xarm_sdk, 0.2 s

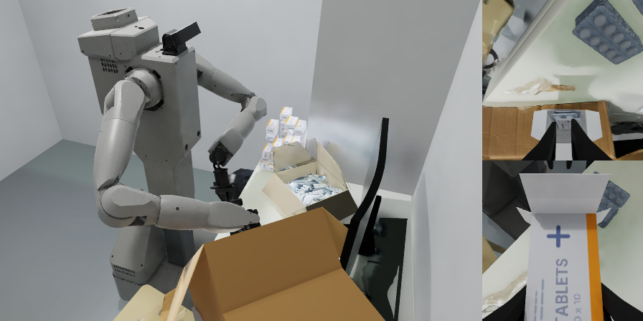R 443 -238 95, -41 49 -77, 76 65 1, 51. L 361 -148 114, 37 -42 -83, 76 65 1, 13. Camera 818 -1210 1134, -29 77 -56, 94 35 0
right.set_servo_cartesian([442.7, -237.8, 95.3, 179.2, -39.9, 131.2])
right.set_gripper_position(485)
left.set_servo_cartesian([361.1, -148.4, 113.6, 179.6, 33.8, 130.3])
left.set_gripper_position(122)

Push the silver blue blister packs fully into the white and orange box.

right.set_servo_cartesian([439.9, -233.0, 95.9, 179.4, -40.5, 129.8])
right.set_gripper_position(450)
left.set_servo_cartesian([357.4, -142.5, 114.6, 179.6, 34.0, 130.5])
left.set_gripper_position(117)
